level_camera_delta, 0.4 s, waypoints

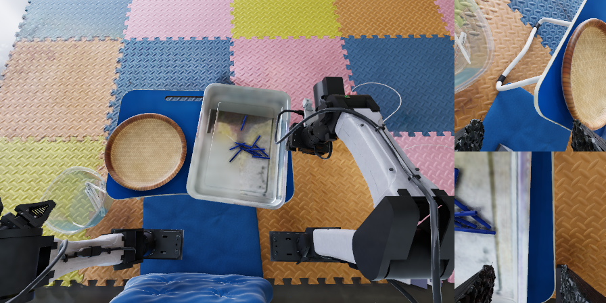R 201 639 225, -17 99 4, 98 17 -12, 49. L -463 619 45, 22 73 65, 65 -61 46, 64. Camera 736, 0 95 32, 100 0 0

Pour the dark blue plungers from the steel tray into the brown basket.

R490516502497502505496 L500490501503501500501
